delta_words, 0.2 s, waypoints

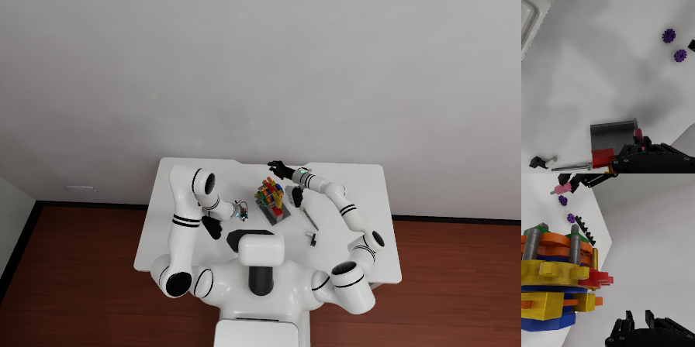R 28 1120 682, -71 40 58, -25 -91 33, 23. L -92 1195 510, 20 91 37, -58 -19 79, 11. Camera 1373, -1 87 50, 100 2 0

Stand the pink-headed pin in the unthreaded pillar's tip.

R right 0 tipaway 0 open 1 L right 19 up 16 near 2 tipnear 1 ccw 6 tipright 4 close 11
